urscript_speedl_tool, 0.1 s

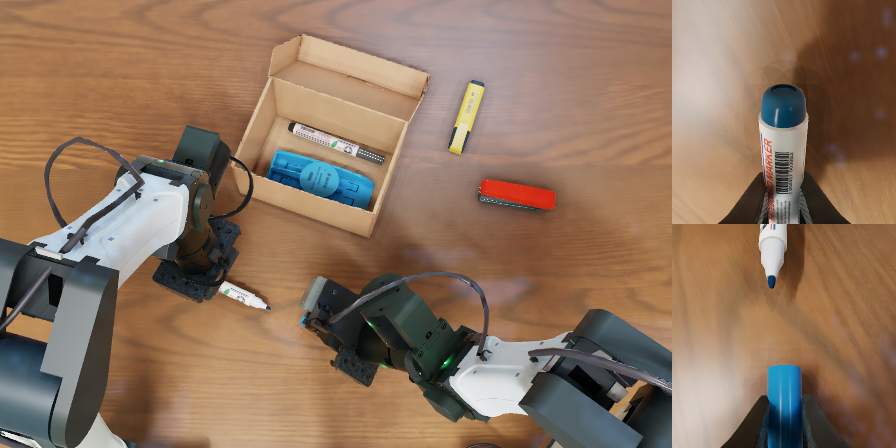R 4 893 167, -67 68 28, 41 3 91, 15. L -133 888 224, 11 99 -13, 42 8 90, 14. Camera 914, 3 95 32, 100 -3 0

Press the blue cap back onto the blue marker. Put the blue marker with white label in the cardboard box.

speedl(in_tool([0.043, -0.003, -0.021, 0.02, 0.03, -0.02]), a=5) # right
rq_move(255) # right
speedl(in_tool([-0.008, -0.003, -0.034, 0.00, -0.01, -0.03]), a=5) # left
rq_move(255) # left
